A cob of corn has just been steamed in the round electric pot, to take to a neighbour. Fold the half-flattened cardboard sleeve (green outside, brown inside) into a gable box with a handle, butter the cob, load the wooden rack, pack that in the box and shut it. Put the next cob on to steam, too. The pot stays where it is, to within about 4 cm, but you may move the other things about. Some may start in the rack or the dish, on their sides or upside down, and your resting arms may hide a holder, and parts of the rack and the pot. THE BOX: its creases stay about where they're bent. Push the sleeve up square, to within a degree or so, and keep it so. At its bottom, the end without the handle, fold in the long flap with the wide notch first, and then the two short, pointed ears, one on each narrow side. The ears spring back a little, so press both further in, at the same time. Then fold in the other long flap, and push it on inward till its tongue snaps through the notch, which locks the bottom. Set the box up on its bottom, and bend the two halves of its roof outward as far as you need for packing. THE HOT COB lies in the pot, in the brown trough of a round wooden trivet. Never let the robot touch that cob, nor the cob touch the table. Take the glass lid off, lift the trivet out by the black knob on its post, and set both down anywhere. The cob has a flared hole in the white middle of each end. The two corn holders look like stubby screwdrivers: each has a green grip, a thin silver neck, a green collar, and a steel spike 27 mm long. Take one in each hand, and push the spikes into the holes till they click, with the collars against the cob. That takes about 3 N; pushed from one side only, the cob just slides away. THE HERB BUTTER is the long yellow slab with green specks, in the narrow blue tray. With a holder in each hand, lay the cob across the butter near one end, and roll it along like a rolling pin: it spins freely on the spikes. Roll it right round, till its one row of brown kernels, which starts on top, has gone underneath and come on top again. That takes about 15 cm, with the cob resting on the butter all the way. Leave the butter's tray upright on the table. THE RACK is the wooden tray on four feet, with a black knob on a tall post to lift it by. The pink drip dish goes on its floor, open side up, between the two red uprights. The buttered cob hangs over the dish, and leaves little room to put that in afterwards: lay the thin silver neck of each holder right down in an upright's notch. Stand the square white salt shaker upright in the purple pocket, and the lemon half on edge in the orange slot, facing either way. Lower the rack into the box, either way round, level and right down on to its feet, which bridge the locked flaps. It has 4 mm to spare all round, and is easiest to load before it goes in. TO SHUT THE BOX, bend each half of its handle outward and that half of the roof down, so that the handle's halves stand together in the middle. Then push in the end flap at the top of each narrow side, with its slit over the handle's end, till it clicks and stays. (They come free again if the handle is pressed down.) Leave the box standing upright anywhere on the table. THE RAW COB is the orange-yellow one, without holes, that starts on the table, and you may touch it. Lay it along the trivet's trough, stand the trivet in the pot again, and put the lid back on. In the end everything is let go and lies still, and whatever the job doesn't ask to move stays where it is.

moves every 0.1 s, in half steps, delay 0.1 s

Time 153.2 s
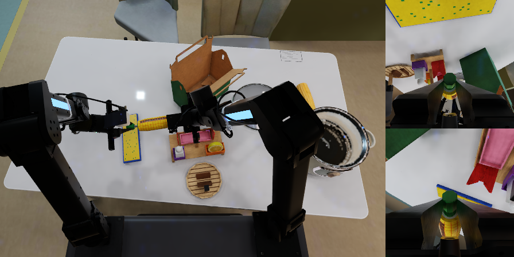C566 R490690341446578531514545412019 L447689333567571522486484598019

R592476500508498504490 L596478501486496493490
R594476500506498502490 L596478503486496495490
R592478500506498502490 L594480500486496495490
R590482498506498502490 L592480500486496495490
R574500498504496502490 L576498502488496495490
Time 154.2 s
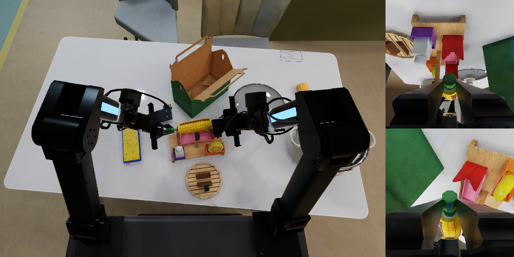C566 R521696339445576534514549414019 L478696330569572509484502599019

R502532506 L501532514
R502518502 L504518510
R502506502 L504504510
L502500508
L502498508
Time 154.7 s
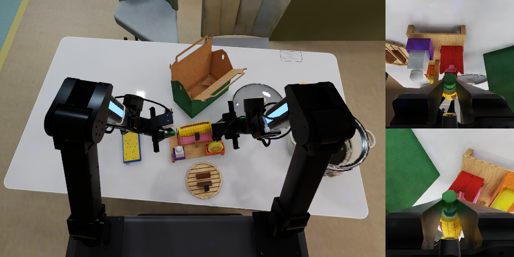C566 R521701340445575536514551415019 L478701331569572510484501599019

L502500508
L502500506
L502498506
L502498508
L502498508
L502498506
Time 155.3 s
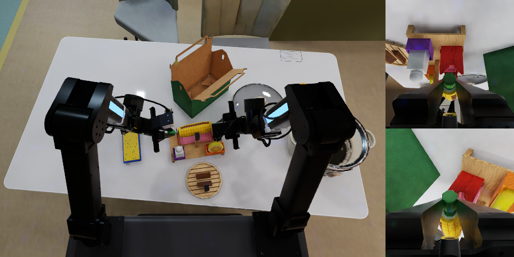C566 R521701340444575536513551415019 L479701331569572510484501599019

L502498506
L502498508
L502498508
L502498508
L502498508
L500498508
L502498506
L502498506
L500498506
L500496504
L500496504
L500498504
L500498504
L500496504
L500496504
L500496504
R498504498498500500490 L500498506
R498506494496500498490 L500500508500498498490
R498510494 L500506508
R498512498 L500510506
